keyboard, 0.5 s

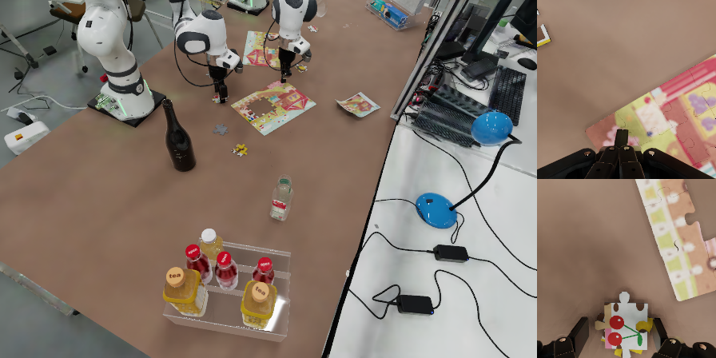R -162 859 1025, 0 100 1, 39 1 -92, 71. L 123 847 1143, 0 100 1, 20 1 -98, 0. Camera 873, 5 82 56, 100 -6 0

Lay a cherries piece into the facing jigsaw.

R> s1 x1
